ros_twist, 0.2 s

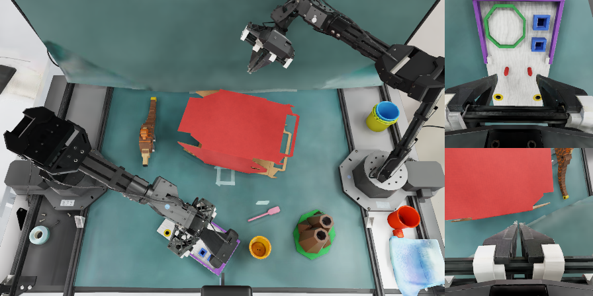R 263 -79 233, -26 48 -84, 33 86 39, 0. L -170 84 60, 1 1 -100, -83 56 0, 61. Camera -304 -1 906, 42 1 -91, 0 -100 -1

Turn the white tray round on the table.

right_twist: {linear: {x: 0.000, y: 0.000, z: 0.000}, angular: {x: 0.00, y: 0.00, z: 0.00}}
right_gripper: {position: 0.000}
left_twist: {linear: {x: 0.000, y: 0.001, z: -0.037}, angular: {x: 0.00, y: 0.00, z: 0.00}}
left_gripper: {position: 0.063}
